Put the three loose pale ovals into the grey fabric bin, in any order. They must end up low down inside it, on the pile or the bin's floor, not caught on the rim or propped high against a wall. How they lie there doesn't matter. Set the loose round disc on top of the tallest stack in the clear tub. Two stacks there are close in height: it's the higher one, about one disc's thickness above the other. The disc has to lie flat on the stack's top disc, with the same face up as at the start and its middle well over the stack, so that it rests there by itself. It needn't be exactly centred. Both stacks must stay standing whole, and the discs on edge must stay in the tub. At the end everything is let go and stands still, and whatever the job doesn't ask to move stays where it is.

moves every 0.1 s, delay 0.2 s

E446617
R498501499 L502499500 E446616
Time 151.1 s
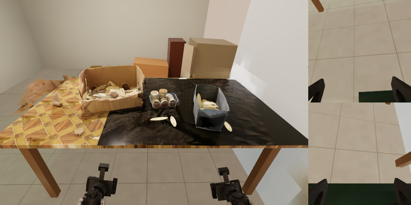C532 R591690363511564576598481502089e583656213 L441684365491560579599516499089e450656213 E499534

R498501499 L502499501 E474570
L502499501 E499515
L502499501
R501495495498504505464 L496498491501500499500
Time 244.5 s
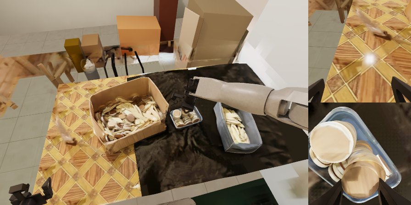C555 R554699374500600500534500594045e621597303 L374696275475547585596501527089e454640148 E489555

R500500500500500500520
hold
hold
hold
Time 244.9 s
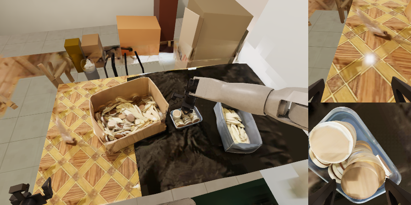C555 R554699374500600500534500594065e621597303 L374696275475547585596501527089e454640148 E489555

hold
R500495500
R500492499
R500489500
R499488501
R502481503
R503474503
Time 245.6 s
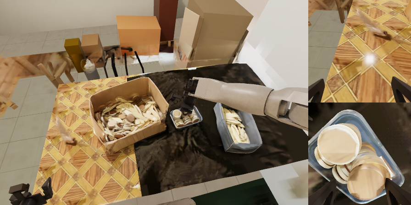C555 R553698372500600499533501594065e621596303 L374696275475547585596501527089e454640148 E489555

R503469499
R503465495
R504463490e517448512
R504461486e519448509
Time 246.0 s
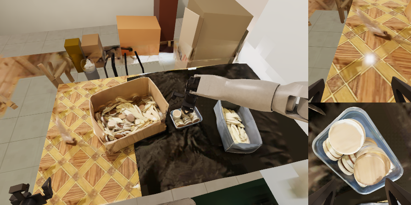C555 R553692370500600498533502594065e624590304 L374696275475547585596501527089e454640148 E489555

R504470490e514463505
R503480497e509479502
R501489503
R502497501
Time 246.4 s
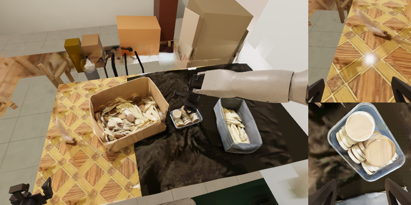C555 R554683365500600499533501594065e629577307 L374696275475547585596501527089e454640148 E489555

R502498500
R501498500
hold
hold
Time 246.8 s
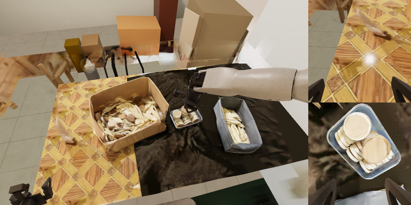C555 R554681366500600500533500594065e630575307 L374696275475547585596501527089e454640148 E489555

hold
hold
hold
hold
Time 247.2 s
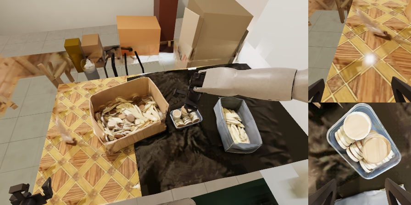C555 R555681366500600500533500594065e630575307 L374696275475547585596501527089e454640148 E489555

hold
hold
hold
hold
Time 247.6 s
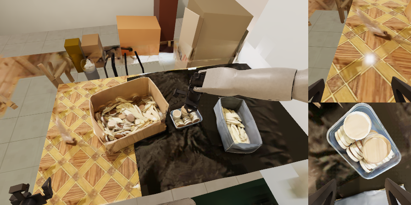C555 R555682366500600500533500594065e630575307 L374696275475547585596501527089e454640148 E489555

hold
hold
hold
hold
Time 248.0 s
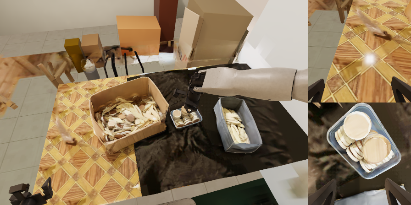C555 R555682366500600500533500594065e630575307 L374696275475547585596501527089e454640148 E489555

done
